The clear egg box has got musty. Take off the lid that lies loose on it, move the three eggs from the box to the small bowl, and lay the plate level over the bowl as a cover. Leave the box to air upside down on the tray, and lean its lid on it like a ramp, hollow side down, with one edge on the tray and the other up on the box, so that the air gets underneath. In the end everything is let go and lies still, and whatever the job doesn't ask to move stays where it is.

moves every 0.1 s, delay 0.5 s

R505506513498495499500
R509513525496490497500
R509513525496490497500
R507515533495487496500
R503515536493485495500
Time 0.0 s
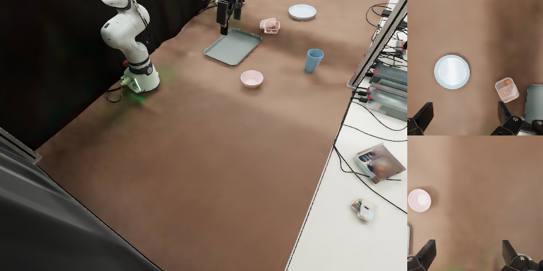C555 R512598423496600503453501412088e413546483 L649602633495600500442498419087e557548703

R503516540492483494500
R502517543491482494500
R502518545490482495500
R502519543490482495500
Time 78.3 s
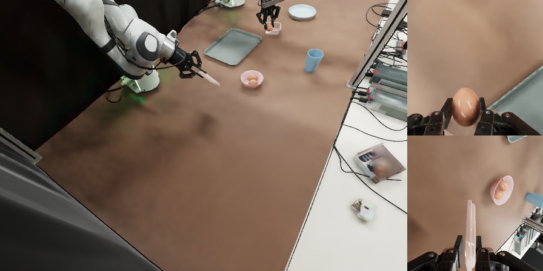C555 R484666451570571505560437549020e365558462 L578687571519596481404513473040e547555677

L478513450495503503490
L476512446494503503490
L479512453495503503490
L478513451495503503490
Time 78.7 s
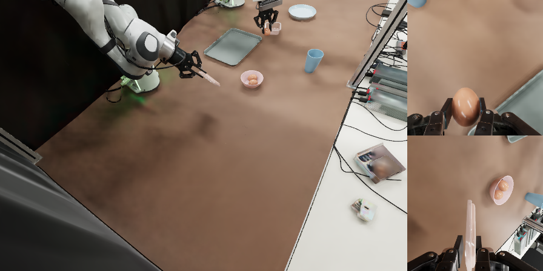C555 R484666451570571505560437549020e365558462 L573687560517596476404511476040e547559671

L477513450495504503490
L475512446495504503490
L478512453495503503490
L477513452495503503490
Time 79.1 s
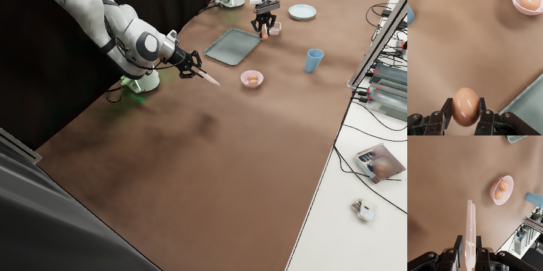C555 R484666451570571505560437549020e365558462 L568687549515595472403509478040e546563666

L476514450495504503490
L474513446495504503490
L478513453496503503490
L477514452496503503490
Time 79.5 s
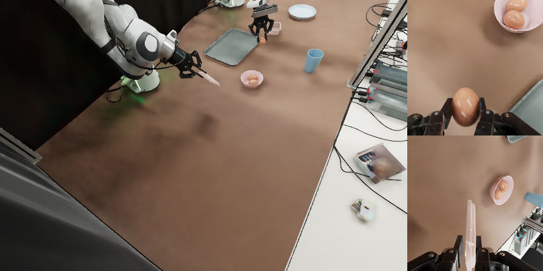C555 R484666451570571505560437549020e365558462 L563687538513594467402508481040e546567660

L476515452496504503490
L473515448496504503490
L477515456497503502490
L476516454497503502490
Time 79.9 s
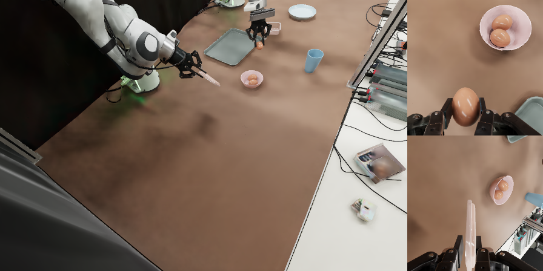C555 R484666451570571505560437549020e365558462 L558686527511592463401506484040e546573655

L474517453497504502490
L473517450496504503490
L475518456497504503490
L478521459497503503490
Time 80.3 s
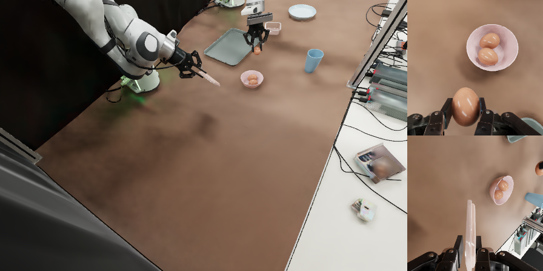C555 R484666451570571505560437549020e365558462 L553687515509590458401504487040e545580649

L480523464498503503490
L481523468498503503490
L482521471498503502490
L483520475498502502490
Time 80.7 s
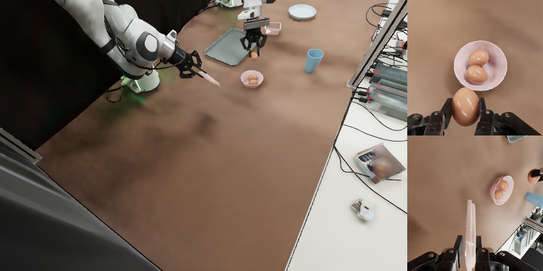C555 R484666451570571505560437549020e365558462 L548687504508589455401503490040e544588644

L484519479498502502490
L484518482499502502490
L485517484499502502490
L485517485499502502490
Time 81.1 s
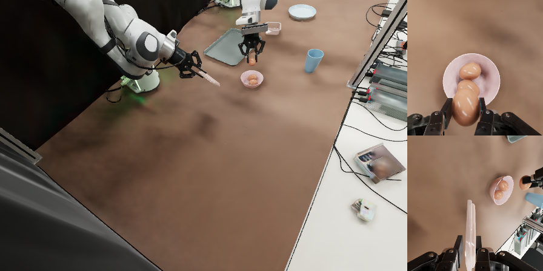C555 R484666451570571505560437549020e365558462 L546690497506588453400502491040e544596640

L485517485499502503490
L486517488500502503490
L487516490500502502490
L488515493
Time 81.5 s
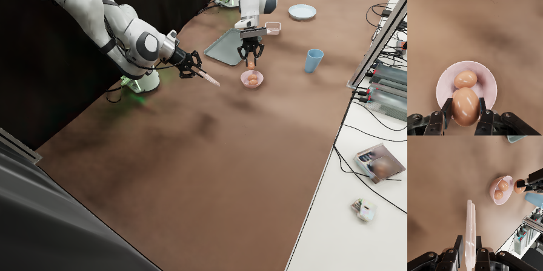C555 R484666451570571505560437549020e365558462 L544691492506587451400502492040e543602638

L489514494
L489514496
L489514496
L490512496
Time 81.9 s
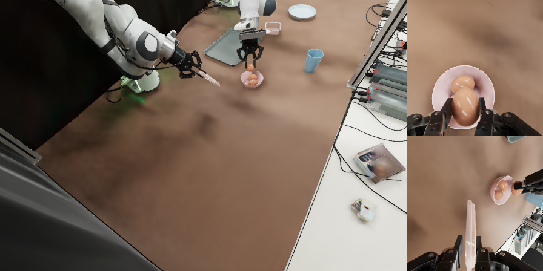C555 R484666451570571505560437549020e365558462 L543692490505587450400502493040e543606637

L494509496
L498504497
L502499498
L504496500
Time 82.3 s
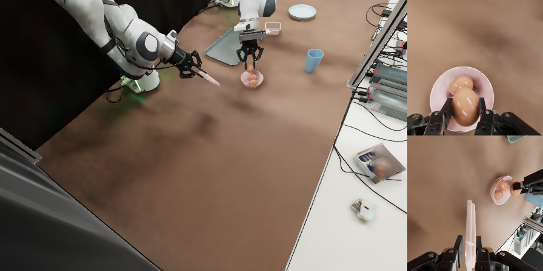C555 R484666451570571505560437549020e365558462 L542693489504587451400501494040e542608636

L503496501
L502498502
L500499503
L499499503
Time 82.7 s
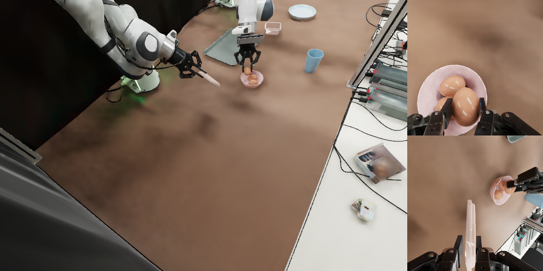C555 R484666451570571505560437549020e365558462 L540696488502587450400500494040e541611635

L499499503
L500499503
L500499503
L501499503
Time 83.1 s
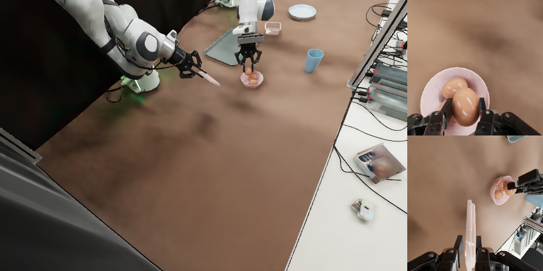C555 R484666451570571505560437549020e365558462 L541695488503587450400500494040e541611635

L501499503
L500499503
L500500503
L500500503
L500501502
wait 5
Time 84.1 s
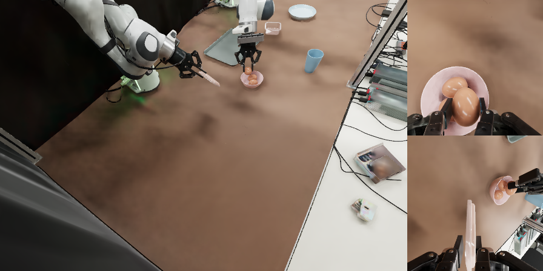C555 R484666451570571505560437549020e365558462 L541695488503587450400500494040e541611635

L500502495497501503490
L500505492495503506490
L500508488493504509490
L500511485492505510490
L501512485493505509490
L501513486494503506490
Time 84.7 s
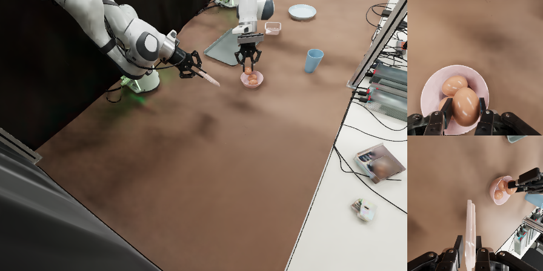C555 R484666451570571505560437549020e365558462 L541695489503587451400500494040e542610635

L500512487494502505490
L499510486494502504490
L499510485494502504490
L500510485494502504490
